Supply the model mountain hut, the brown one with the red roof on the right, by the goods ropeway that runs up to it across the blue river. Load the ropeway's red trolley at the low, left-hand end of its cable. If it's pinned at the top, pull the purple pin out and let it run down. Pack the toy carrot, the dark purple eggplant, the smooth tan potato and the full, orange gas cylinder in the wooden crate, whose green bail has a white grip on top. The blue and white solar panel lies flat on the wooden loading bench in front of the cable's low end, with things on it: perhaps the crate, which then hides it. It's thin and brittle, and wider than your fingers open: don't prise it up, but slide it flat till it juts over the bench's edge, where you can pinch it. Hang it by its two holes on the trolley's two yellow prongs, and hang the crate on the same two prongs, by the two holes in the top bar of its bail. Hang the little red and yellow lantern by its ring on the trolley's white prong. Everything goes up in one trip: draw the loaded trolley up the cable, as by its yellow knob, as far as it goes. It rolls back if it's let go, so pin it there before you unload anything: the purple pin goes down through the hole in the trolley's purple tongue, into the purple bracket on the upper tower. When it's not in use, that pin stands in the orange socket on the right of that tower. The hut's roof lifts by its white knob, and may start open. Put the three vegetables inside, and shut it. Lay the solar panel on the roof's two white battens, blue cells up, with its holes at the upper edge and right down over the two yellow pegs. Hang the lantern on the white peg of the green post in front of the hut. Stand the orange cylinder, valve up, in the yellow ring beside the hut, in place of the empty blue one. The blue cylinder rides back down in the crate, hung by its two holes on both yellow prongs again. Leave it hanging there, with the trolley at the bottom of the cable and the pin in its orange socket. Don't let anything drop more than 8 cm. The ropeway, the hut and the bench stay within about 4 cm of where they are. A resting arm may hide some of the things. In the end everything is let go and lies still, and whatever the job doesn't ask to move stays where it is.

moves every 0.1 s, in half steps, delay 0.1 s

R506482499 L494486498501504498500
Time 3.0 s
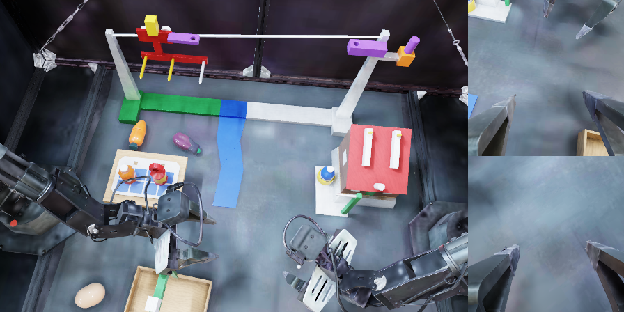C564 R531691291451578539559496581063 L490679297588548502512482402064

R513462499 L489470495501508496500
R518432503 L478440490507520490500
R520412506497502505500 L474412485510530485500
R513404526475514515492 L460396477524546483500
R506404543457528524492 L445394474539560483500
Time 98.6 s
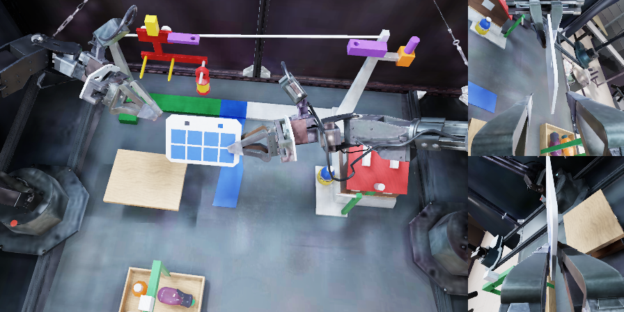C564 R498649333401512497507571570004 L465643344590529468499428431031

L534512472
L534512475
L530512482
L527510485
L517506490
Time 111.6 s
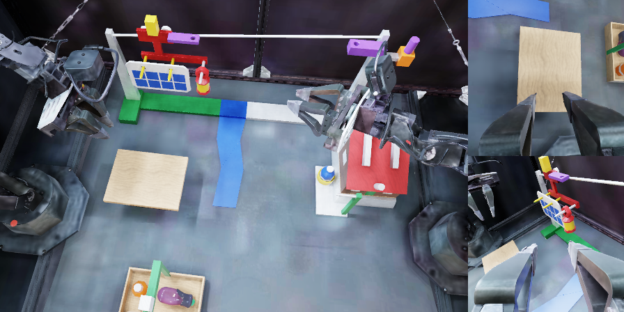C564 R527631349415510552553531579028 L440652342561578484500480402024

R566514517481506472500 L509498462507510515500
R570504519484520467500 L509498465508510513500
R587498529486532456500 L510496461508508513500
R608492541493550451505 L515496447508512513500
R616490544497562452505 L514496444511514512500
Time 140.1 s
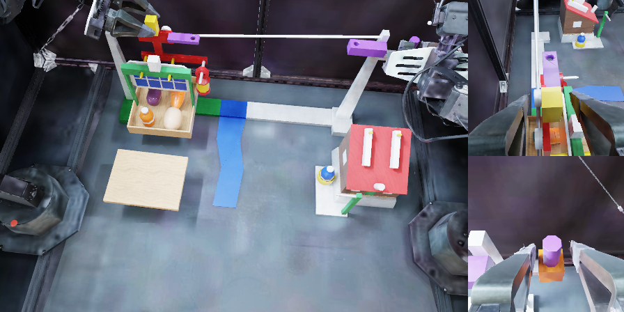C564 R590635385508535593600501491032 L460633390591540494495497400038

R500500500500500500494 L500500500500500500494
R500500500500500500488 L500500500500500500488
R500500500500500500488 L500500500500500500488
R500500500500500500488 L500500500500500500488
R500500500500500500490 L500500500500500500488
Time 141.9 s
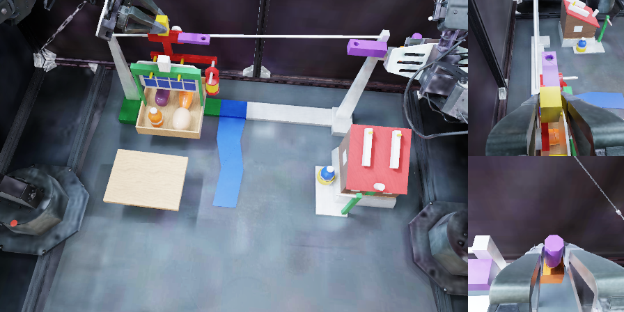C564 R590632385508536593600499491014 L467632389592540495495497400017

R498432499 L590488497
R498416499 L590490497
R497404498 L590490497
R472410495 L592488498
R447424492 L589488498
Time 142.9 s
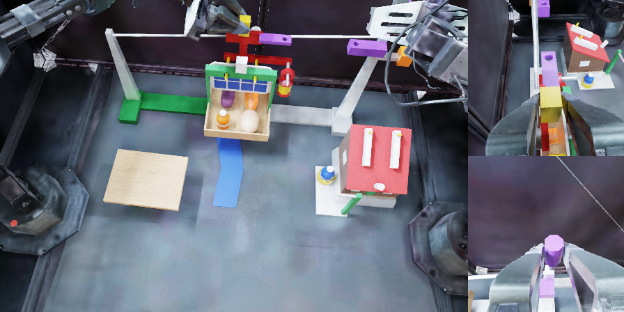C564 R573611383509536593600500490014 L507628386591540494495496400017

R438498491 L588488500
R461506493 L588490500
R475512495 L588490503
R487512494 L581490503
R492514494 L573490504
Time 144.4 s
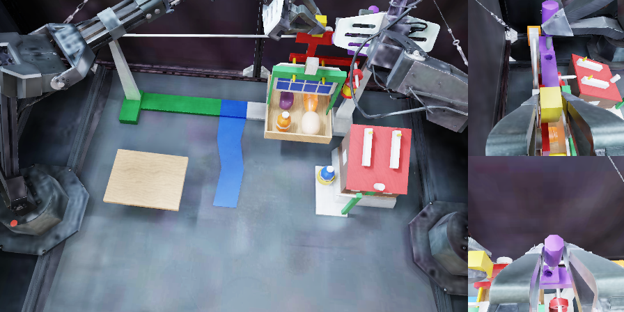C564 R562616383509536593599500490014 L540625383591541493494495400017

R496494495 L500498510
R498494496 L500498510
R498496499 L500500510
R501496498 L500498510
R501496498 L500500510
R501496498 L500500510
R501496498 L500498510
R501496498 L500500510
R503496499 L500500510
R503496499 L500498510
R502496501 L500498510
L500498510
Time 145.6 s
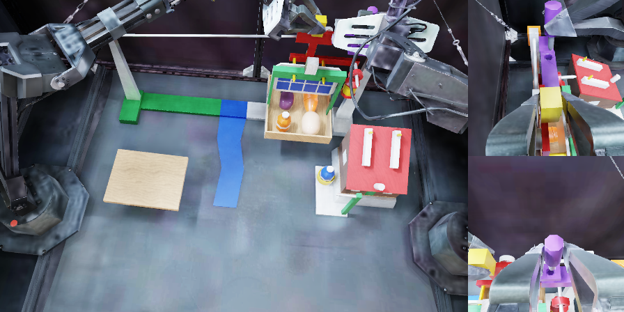C564 R562616382508535593600501491014 L540625383591542493494495400017

L500500510
L500500510
R499504502 L500500510
R496508502 L500500510
R496514502 L500498510
R498522503 L500500510
R499520502 L500500510
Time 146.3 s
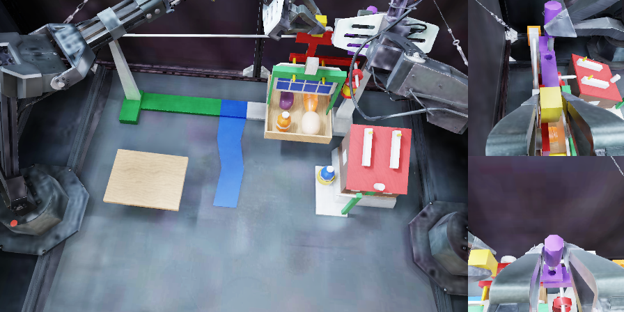C564 R561616382508535593600502491014 L540625383591542493494495400017

R499522502 L500500510
R499524502 L500500510
R499522502 L500500510
R499522502 L500500510
R499524502 L500500510
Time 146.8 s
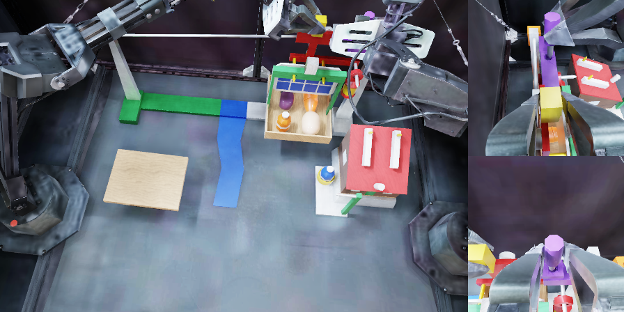C564 R561619382508535593600502491014 L540625383591542493494495400017

R499524502 L500500510
R499524502 L500500510
R499528502 L500498510
R497528501 L500500510
R496528499 L500500510
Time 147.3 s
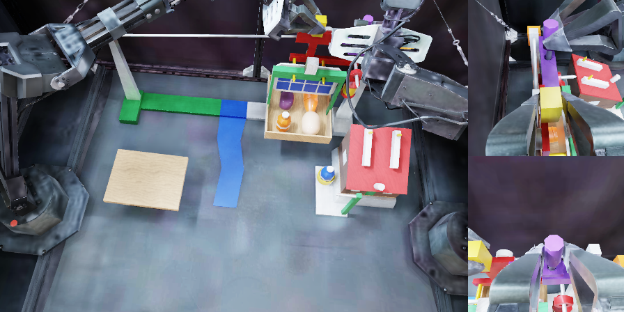C564 R562621382508534594600502491014 L540625383591542493494495400017

R497528501 L500500510
R497524501 L500500510
R496520499 L500500510
R497516501 L500498510
R497516501 L500500510
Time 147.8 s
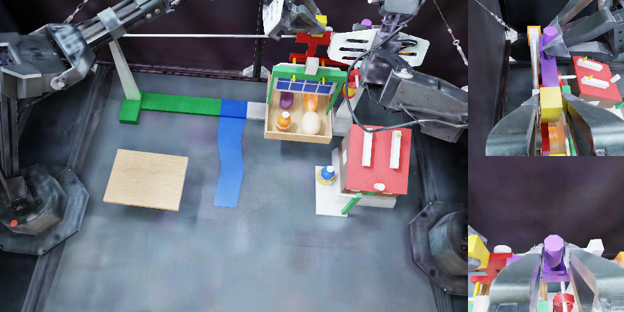C564 R562623382508534594600502491014 L540625383591542493494495400017

R497516501 L500500510
R497516501 L500498510
R497514501 L500498510
R497514501 L500498510
R497512501 L500500510
R497510501 L500500510
R497512501 L500500510
R497510501 L500500510
R498508499 L500500510
R498508499 L500500510
R497508501 L500500510
R497508501 L500500510
R498506499 L500500510
R498506499 L500500510
R497508501 L500500510
R498506499 L500500510
R497508501 L500500510
R497508501 L500500510
R498506499 L500500510
R498506499 L500500510
R498506499 L500498510
R497508501498500499523 L500500510504498501525
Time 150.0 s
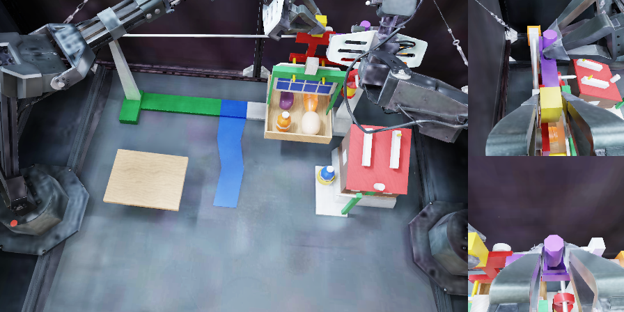C564 R561624382508535593600502491014 L540625383591542493494495400017

R497508501498500499523 L500500510504498501525
R498504499498500499516 L500492507503498499516
L497478505
L498474503505498496500
L496472502505498496500
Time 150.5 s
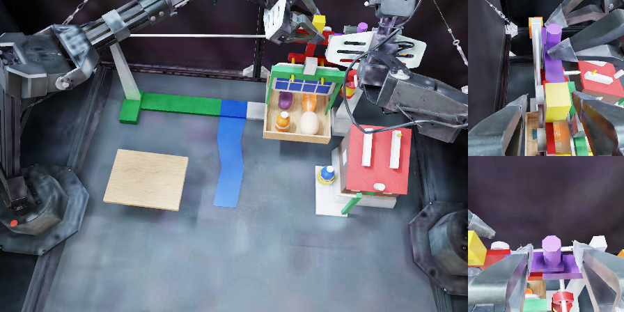C564 R561625382508535593600502491037 L541629384590544493494495400041

L498474503
R499494484 L479464502
R497484469 L462454503503500495500
R488476448 L432444504503498495500
R482466434 L409432505505498493500
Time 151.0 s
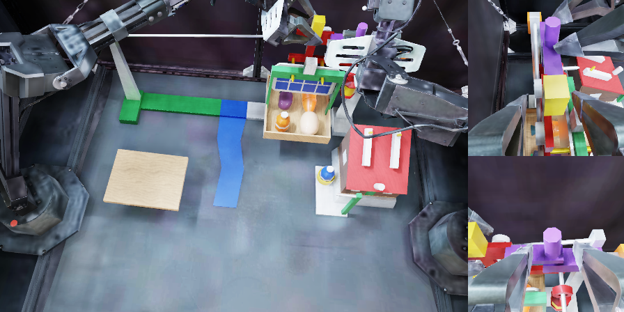C564 R561625379509536593600500490037 L538629384589545492494495400041

R468472441485500507500 L381442493504498501500
R460482455469502510500 L363464480503498509500
R452494474452506513505 L347480465506500516500
R446504482445506513505 L341494456508504520500
R446508487441504515506 L338502456510504521500
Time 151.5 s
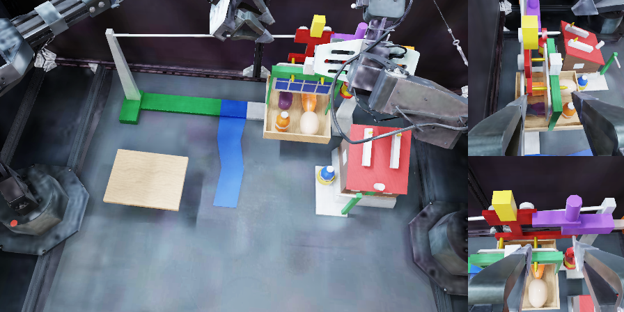C564 R553622369508550586600502490039 L516626381586550492495494400041

R446510490439502514500 L340508457510504521500
R449516496452496513500 L355508463509500516500
R454522503463494511500 L374508468506498512500
R472524509480496508500 L408506478504496508500
R486526517491498506500 L434504483504494505500
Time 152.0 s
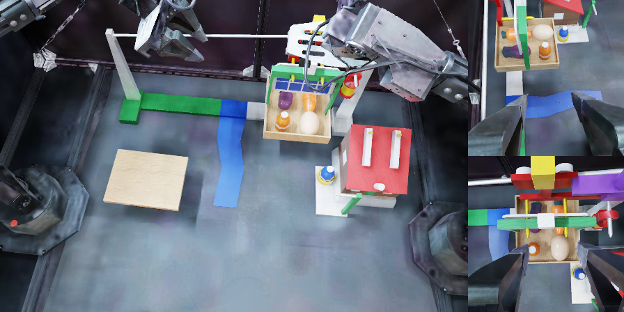C564 R541629368502581559599505490044 L483628371578562492493496400041

R497512515 L464500492
R502506511 L482496497
R504502505 L491496503
R504500505 L495494504
R505500503 L494492505
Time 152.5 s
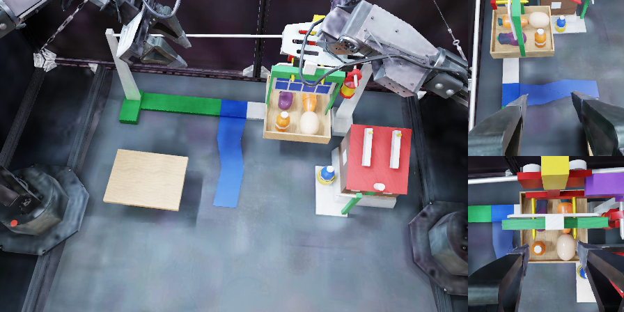C564 R539631369500582557599506491044 L477629369577564494494497400041

R505498503 L494492505
R504500505 L494492505
R504498505 L494492505
R505496503 L495492504
R505496503 L496494502
R505496503 L499494502
R505496503 L498496503
R505496503 L498496503
R505496503 L499496502
R504498505
L499496502
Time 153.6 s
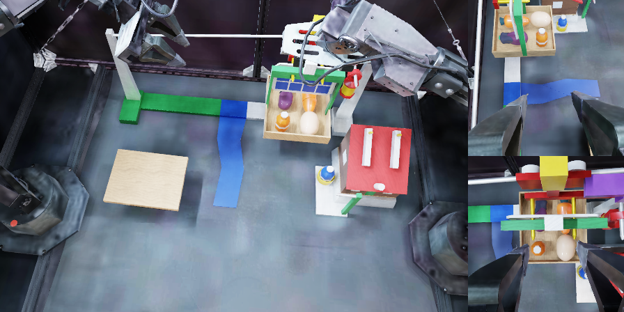C564 R539632369500582557599506490044 L477629369577564494495497400041

L499496502
hold
L499496502
hold
R501496498
R501496498
R503496499
R503496499
R501494498
R502494501
R502508504501500498500
R502522508499500494500
R504536515497500493494
R504546522497500493494
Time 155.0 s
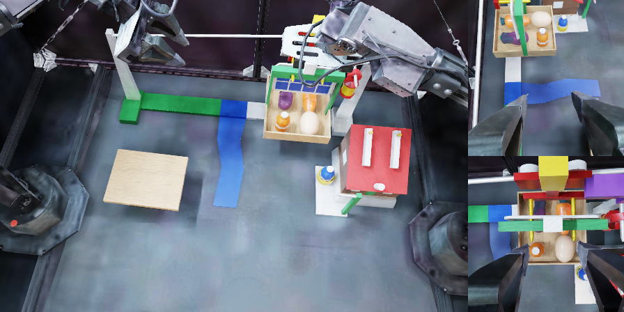C564 R540634370501583556599505491043 L476629369577564495495498400041

R502554526497500493495
R500554524497500493500
R500546522496500495500
R499540519
R499528512
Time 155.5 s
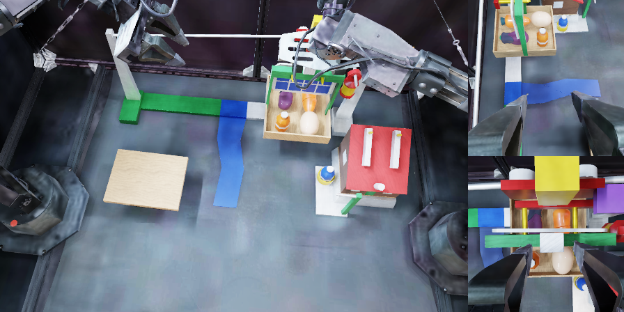C564 R541642375504583555600502491038 L476628369577564495495498400041

R498518506
R499512502
R497510501
R497508501
R497510501
R497508501
R497508501
R497508501
R497508501
R497508501
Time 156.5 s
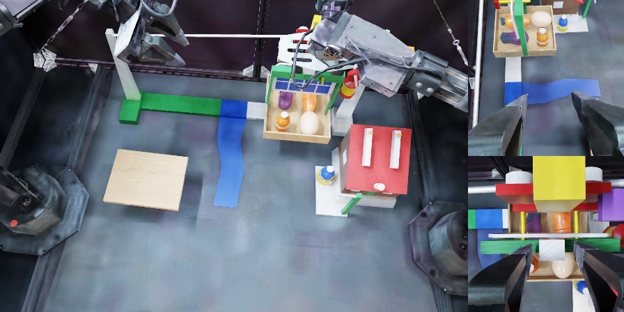C564 R541644376504584555600501491038 L476628369577564495495498400041

R499506502
hold
hold
R500502500501502498462
R500502500501502498461
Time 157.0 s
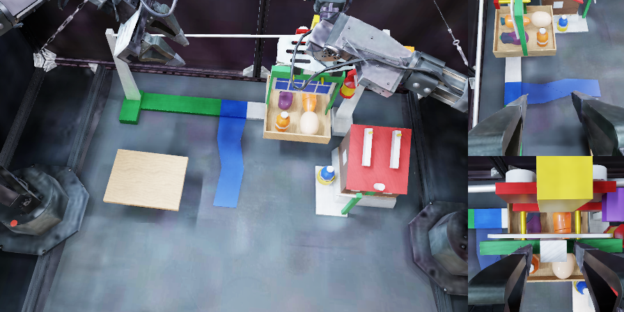C564 R541645376505584554600501491031 L476628369577564495495498400041

R500498500500500500476
R499498502500500500478
R500498500500500500478
R498498499500500500478
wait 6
R499498494
R498496489
R499494487
R498494482
R497494476
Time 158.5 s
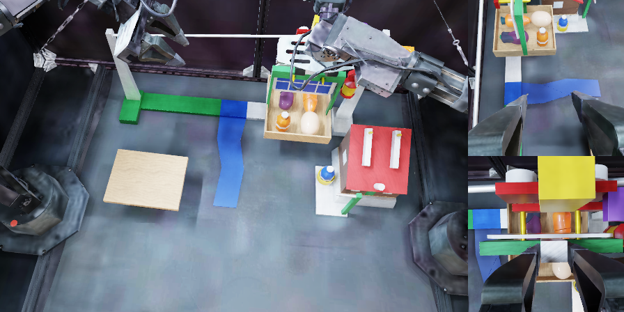C564 R541645376505584554599500490022 L476628369577564495495498400041

R497494473
R497494473
R498492472
R499494470
R497494469
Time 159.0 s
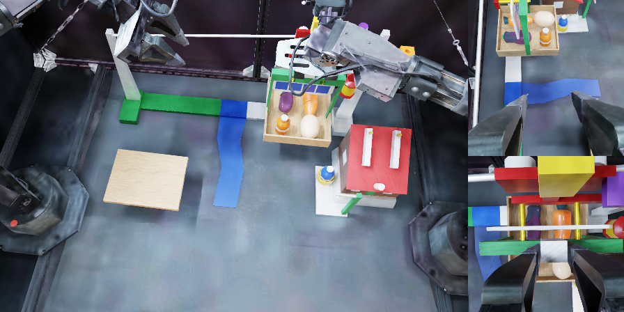C564 R540645374506584555599500489022 L476628369577564495495498400041

R497492469
R498492472
R499492470
R499494470
R498492472
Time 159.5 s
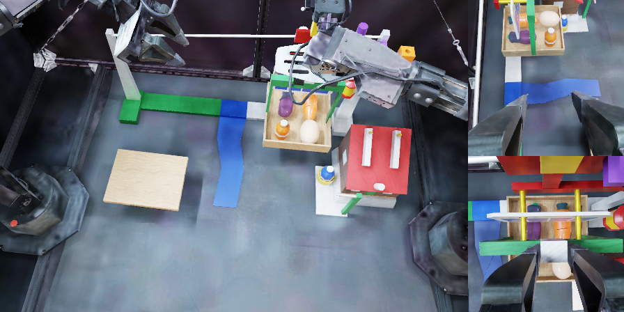C564 R540645370506584554599499490022 L476628369577564495495498400041

R499490473
R502488477
R504486481
R504484488
R504486491
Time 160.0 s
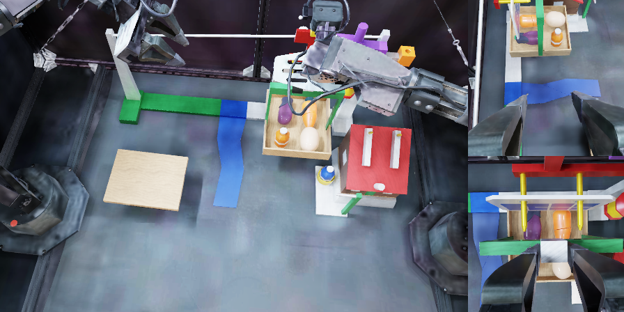C564 R539646367507584554600498490022 L476628369577564495495498400041

R505486493
R505486493
R505486493
R505486493
R505486493
R503488492
R501494496
hold
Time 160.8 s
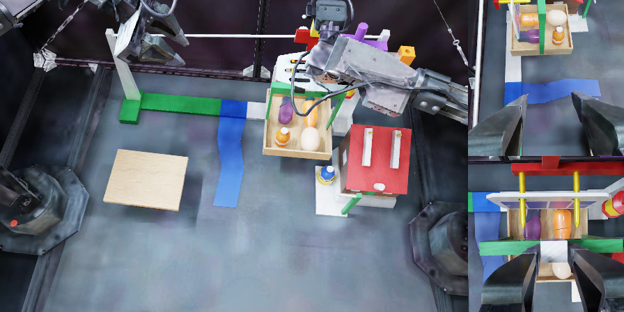C564 R540644366505584554600500490022 L476628369577564495495498400041

hold
hold
R498498482
R497498462
R483498433500480500490
R473498416500460500490
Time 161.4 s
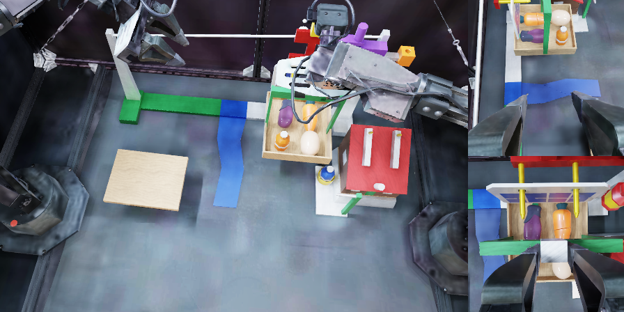C564 R539644362505584554600500491022 L476628369577564495495498400041

R466500418500436500490
R463502423500418500490
R466500437499412502490
R468502441499412502490
R468502444499412502490
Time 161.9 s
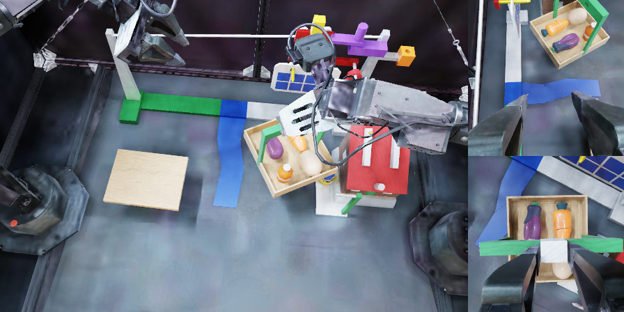C564 R532644347480584551593499538022 L476628369577564495495498400041

R468504444498412503490
R468504444496412502490
R468504448496414502490
R468504448496414502490
R467504446493414503490
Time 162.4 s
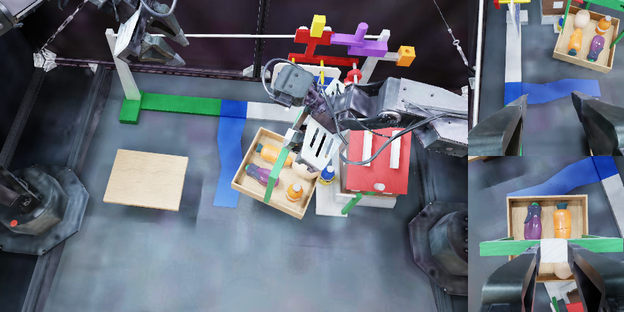C564 R523644332451584523538497592022 L476628369577564495495498400041

R462506435493416503490
R454510427492416502490
R448514420492414502490
R446518416492414502490
R452518425492414502490
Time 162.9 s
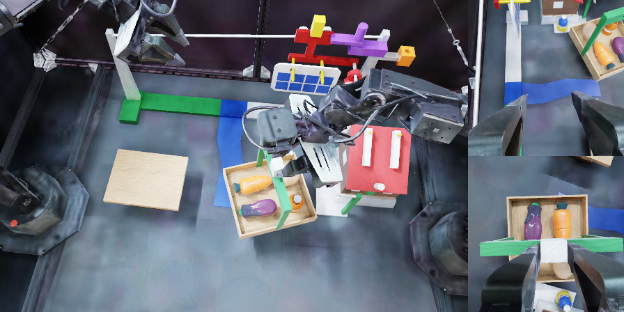C564 R515646317449585487471498596022 L476628369577564495495498400041

R457518432493412500490
R464518443493412500490
R468518448493410500490
R469518447493412500490
R467522446493412500490
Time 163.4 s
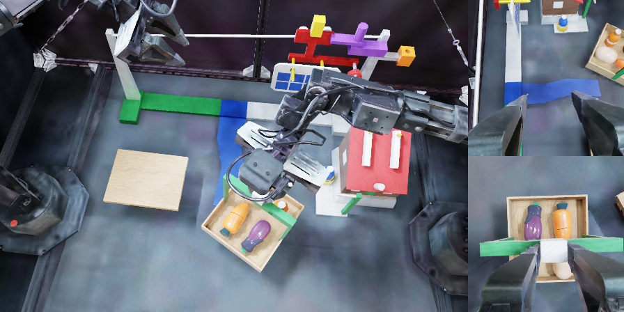C564 R509650303471586458416499555022 L476628369577564495495498400041

R470526445493424500490
R474532450493434500490
R480536462493460500490
R483540471493480500490
R488542479493492500490
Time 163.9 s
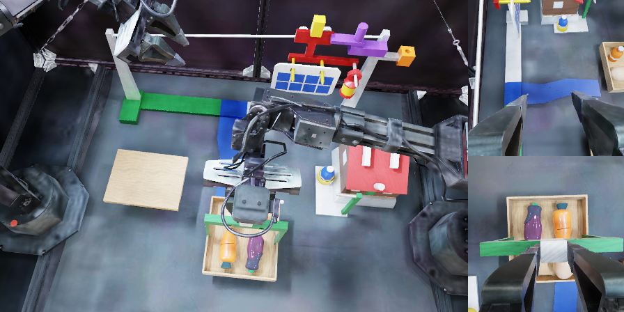C564 R505657294494586449401500511022 L476628369577564495495498400041

R491546484494496501490
R495548487494498498490
R496544488494498498490
R498530489494498498490
R500518490494498498490
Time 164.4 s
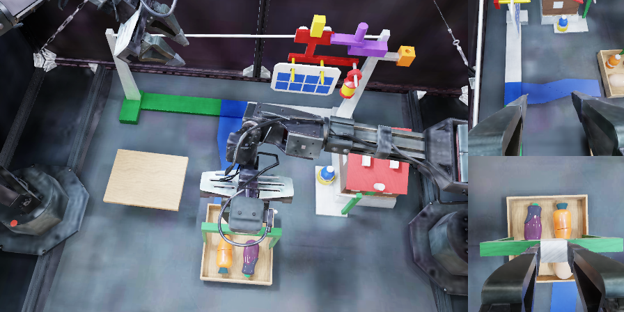C564 R504665293495586449400500509022 L476628369577564495495498400041

R500510490493498500519
R500508490493498500519
R498504489493498500516
R500504490494500498500
R500504490494500498500
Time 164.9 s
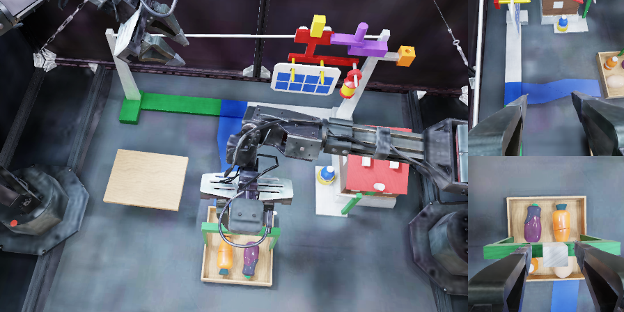C564 R504666293495586448400500508039 L476628369577564495495498400041

R500504490
R500504490
R500506490494498498500
R500504490494498498500
R500504490
R498504492
R498504489
R498504489
R498504492
R498504489
R498504489
R498504492
R498504492
R498504489
R498504489
R498504492
R498504492
R498504489
R498504489
R498504489
R498504492
R498504492
R498504492
R497504493
R497504493
R497504493
R497502493
R497502493
R498486503
R498468513
